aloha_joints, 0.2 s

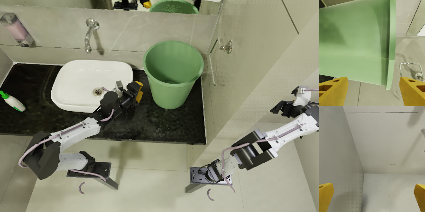R joints -63 91 94 -60 -49 -48, 279 -580 305, 84 3 -54, 3 -100 -2, 94. L joints -35 72 38 28 3 -89, 335 65 264, 79 -61 -10, 7 -8 99, 59. Camera -172 -35 995, 50 0 -87, 5 -100 2
[-0.619, 1.252, 0.669, 0.481, 0.047, -1.552, 0.63, -1.102, 1.593, 1.638, -1.046, -0.857, -0.846, 1.00]

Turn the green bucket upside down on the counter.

[-0.646, 1.272, 0.714, 0.527, 0.046, -1.576, 0.62, -1.102, 1.593, 1.638, -1.046, -0.857, -0.846, 1.00]
